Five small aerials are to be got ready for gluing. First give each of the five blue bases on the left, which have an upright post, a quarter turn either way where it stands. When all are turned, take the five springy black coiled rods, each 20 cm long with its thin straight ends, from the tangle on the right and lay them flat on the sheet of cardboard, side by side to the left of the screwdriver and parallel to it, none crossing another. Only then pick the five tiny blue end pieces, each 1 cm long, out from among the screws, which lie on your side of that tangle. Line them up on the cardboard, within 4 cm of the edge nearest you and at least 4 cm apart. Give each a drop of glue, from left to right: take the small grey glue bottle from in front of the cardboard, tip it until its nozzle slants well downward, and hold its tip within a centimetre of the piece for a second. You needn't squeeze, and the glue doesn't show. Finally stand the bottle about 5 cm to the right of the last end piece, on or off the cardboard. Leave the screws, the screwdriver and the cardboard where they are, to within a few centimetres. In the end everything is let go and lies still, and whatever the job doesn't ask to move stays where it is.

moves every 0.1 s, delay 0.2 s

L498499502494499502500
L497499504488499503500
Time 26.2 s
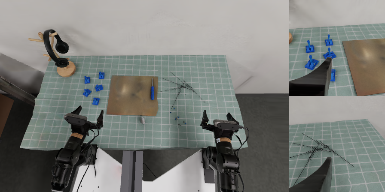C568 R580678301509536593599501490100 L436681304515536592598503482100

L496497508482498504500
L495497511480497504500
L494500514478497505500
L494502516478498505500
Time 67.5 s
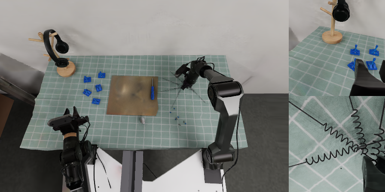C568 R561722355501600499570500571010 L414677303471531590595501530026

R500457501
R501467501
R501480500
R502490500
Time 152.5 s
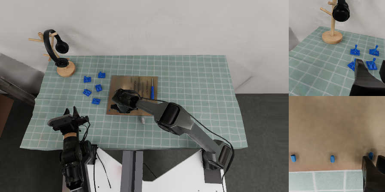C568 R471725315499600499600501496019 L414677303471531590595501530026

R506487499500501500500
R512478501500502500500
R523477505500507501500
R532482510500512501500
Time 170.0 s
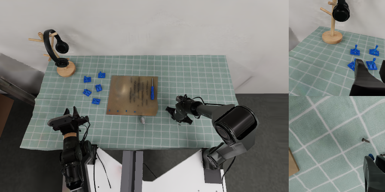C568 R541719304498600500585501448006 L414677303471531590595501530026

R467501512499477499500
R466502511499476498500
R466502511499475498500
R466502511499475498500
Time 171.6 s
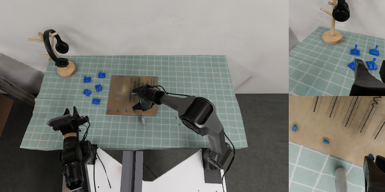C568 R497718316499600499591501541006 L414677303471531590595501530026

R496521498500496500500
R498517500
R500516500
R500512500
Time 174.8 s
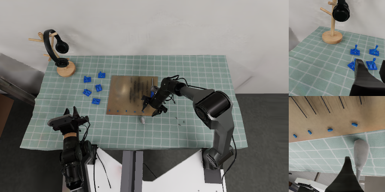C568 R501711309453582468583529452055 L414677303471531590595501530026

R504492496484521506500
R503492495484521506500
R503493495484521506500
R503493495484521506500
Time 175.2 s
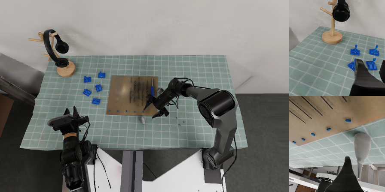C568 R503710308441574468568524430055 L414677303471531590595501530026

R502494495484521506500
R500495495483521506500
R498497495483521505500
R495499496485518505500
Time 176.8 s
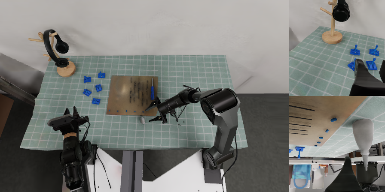C568 R502710304422557476530501405055 L414677303471531590595501530026

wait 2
R492506497498500506500
R484512494496499512500
R478515492495499516500
R476514492496498517500
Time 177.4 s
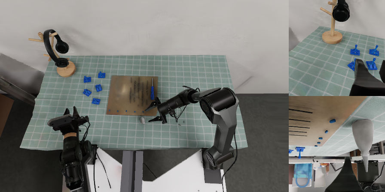C568 R500712303418552475528499404055 L414677303471531590595501530026

R481507495499498512500
R487503498501498507500
R491502499502498503500
R493504500502499502500
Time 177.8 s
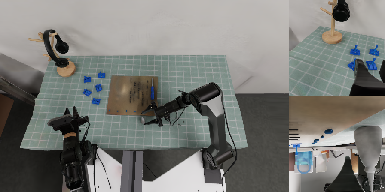C568 R495717301412540473529497404055 L414677303471531590595501530026

R494504499502499502500
R495502499502498502500
R495500499502498501500
R496499499502498501500
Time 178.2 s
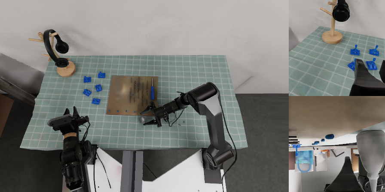C568 R494719301412539473528498404055 L414677303471531590595501530026

R496498499502498501500
R496498500502498501460
R496499499502498501460
R498499499502499501467
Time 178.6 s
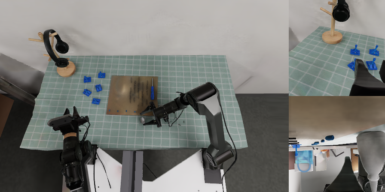C568 R494719301412539473529498404041 L414677303471531590595501530026

R499499499501499501484
R499500500501499500484
R500500500500500500484
R500495500
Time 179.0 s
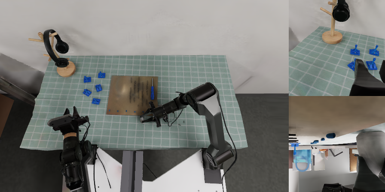C568 R493718301412539473530500405024 L414677303471531590595501530026

R500491500
R500483499
R501476499
R502482498
R502491498
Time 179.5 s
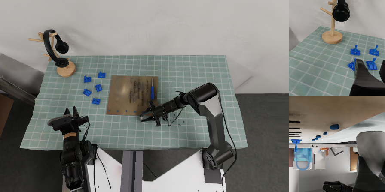C568 R492714301411538473529501404024 L414677303471531590595501530026

R503497498
R503499499
R502499499
R502499499
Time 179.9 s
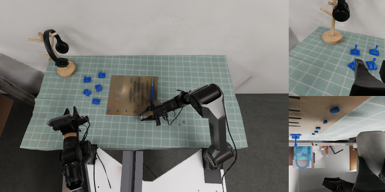C568 R492712301412538473530501404024 L414677303471531590595501530026

R502499499
hold
hold
hold
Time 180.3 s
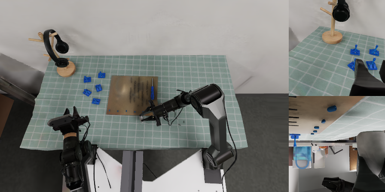C568 R493712301412538472530500405024 L414677303471531590595501530026

hold
R497500503507498499490
R493499504513496498490
R489499505519494496490
R486498505523492496490
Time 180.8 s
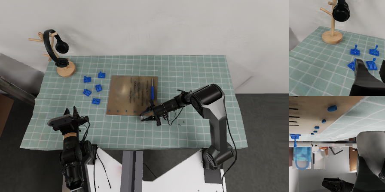C568 R492712302413542474531505405024 L414677303471531590595501530026

R485498505524491496490
R486498505524491496490
R485499506525492496490
R485499506525492496490
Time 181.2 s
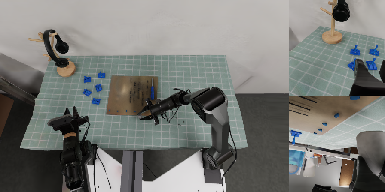C568 R489711303418552477539523411024 L414677303471531590595501530026

R484498507525491496490
R484497508525491496490
R483497508525491495490
R483498508525492495490
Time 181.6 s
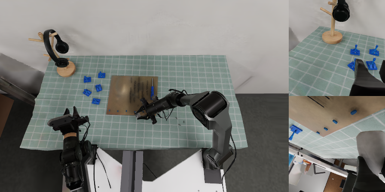C568 R485711305424564486550543425024 L414677303471531590595501530026

R483498508525492495490
R483498508525491495490
R482497509525491495490
R482496509525491494490
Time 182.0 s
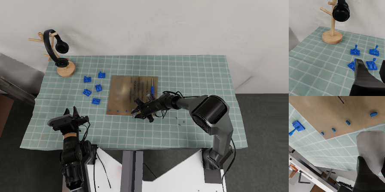C568 R481712307430571495559554440024 L414677303471531590595501530026

R482496509525492494490
R482496510525492494490
R481496510525492494490
R481495510525492494490
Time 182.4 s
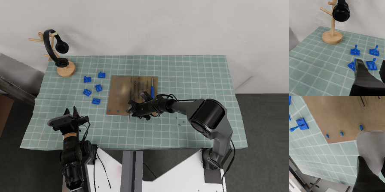C568 R477711310436576507568561460023 L414677303471531590595501530026

R481497510526492493490
R481499510525492492490
R481500510525493492490
R482501510525494491490
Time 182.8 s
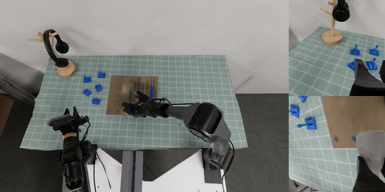C568 R471710312440578521576563482023 L414677303471531590595501530026

R482500510525494491490
R482499510525494490490
R482499510524496490490
R482500510524496490490
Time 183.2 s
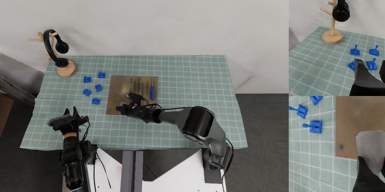C568 R466710315446576537582557504023 L414677303471531590595501530026

R482500509525497490490
R482500509525497490490
R482499509525498490490
R482498509525498490490
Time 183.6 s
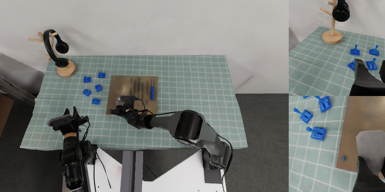C568 R461710318453571553588544519023 L414677303471531590595501530026

R482498509526499490490
R482498509526500490490
R481498509526501490490
R482498508526502490490
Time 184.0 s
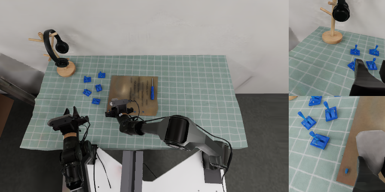C568 R454710321460559571592525531023 L414677303471531590595501530026

R482498508525503491490
R484499506523504492490
R488498505518504494490
R491498503513503496490
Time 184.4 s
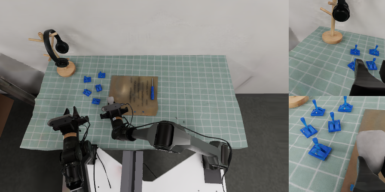C568 R449711324466545583594510533023 L414677303471531590595501530026

R492498503510502498490
R491499502508502499490
R491500501508502500490
R491500501508502500490
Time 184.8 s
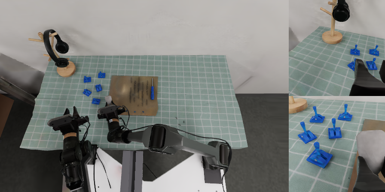C568 R447712326470538588595505530023 L414677303471531590595501530026

R492500500507502499490
R494499499506501499490
R497497498504500499490
R499497498503500499490
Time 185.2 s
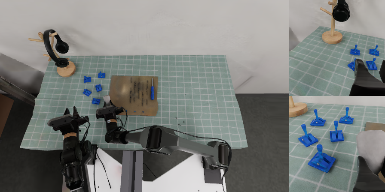C568 R444713326472533590596504529023 L414677303471531590595501530026

R499497498503500499490
R499497498503500499490
R499497498
R498497498
R499499499
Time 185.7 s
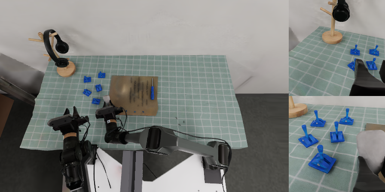C568 R444713326472532590596503529023 L414677303471531590595501530026

R499499499
hold
hold
hold
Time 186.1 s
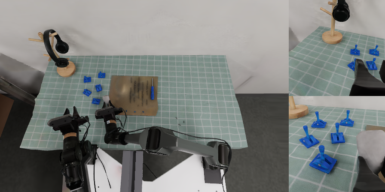C568 R444712326472531591596502529023 L414677303471531590595501530026

R500502499500503500490
R499504499500507499490
R500505499499506499490
R502506499499504499490
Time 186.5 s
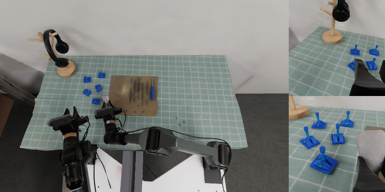C568 R443712326475530592597501526023 L414677303471531590595501530026

R502505500
R502504500
R501503500
R501503500
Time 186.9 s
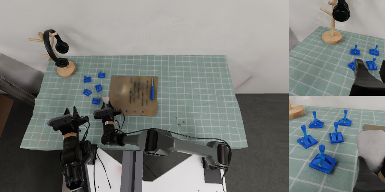C568 R443713326477530593597501524023 L414677303471531590595501530026

R501503500
R501502500
hold
hold
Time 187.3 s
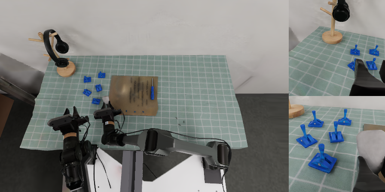C568 R443714326477530593597501524023 L414677303471531590595501530026

hold
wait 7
R508495500
R515491499
R521491500
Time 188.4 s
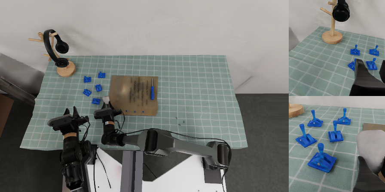C568 R444714326478531592597500523023 L414677303471531590595501530026

R520490500
R518491501
R514493501
R511495502
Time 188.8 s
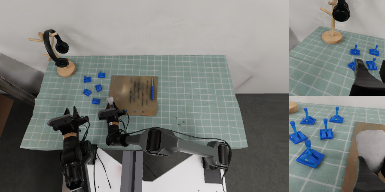C568 R451713324478532592597499523023 L414677303471531590595501530026

R509497502
R508498502
R508499502
R507498502
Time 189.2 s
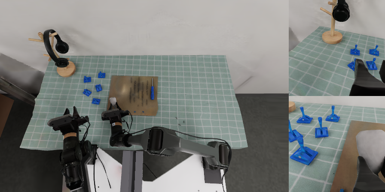C568 R454714324477532592597500524023 L414677303471531590595501530026

R505497502
R503496502
R502496502
R501496503
